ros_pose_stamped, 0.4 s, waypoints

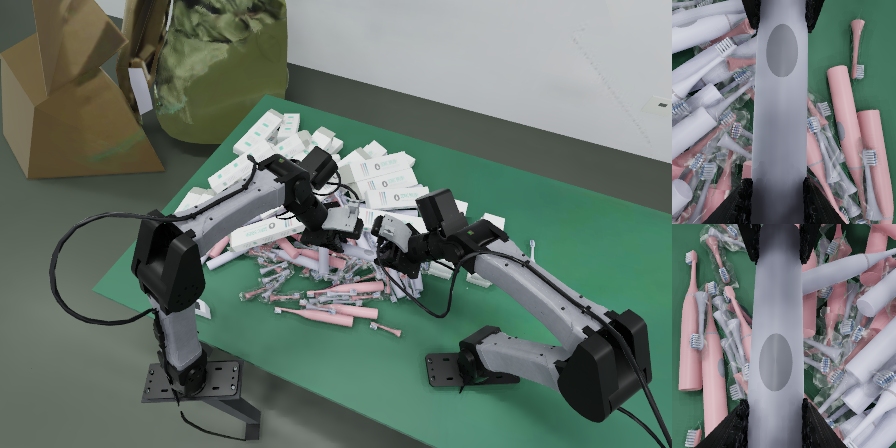R 211 -113 170, 23 65 -72, 94 -34 -1, 24. L 244 -24 174, -19 -51 -84, -94 34 1, 24. Camera -173 4 884, 56 -2 -83, -4 -100 0
right_pose: {position: {x: 0.2112, y: -0.1128, z: 0.1702}, orientation: {x: -0.762, y: -0.530, z: -0.302, w: 0.217}}
right_gripper: {position: 0.0239}
left_pose: {position: {x: 0.2435, y: -0.0240, z: 0.1745}, orientation: {x: 0.553, y: -0.782, z: 0.161, w: 0.238}}
left_gripper: {position: 0.0241}

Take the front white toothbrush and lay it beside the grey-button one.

right_pose: {position: {x: 0.2111, y: -0.1128, z: 0.1712}, orientation: {x: -0.762, y: -0.530, z: -0.302, w: 0.217}}
right_gripper: {position: 0.0000}
left_pose: {position: {x: 0.2433, y: -0.0242, z: 0.1746}, orientation: {x: 0.553, y: -0.782, z: 0.161, w: 0.238}}
left_gripper: {position: 0.0502}
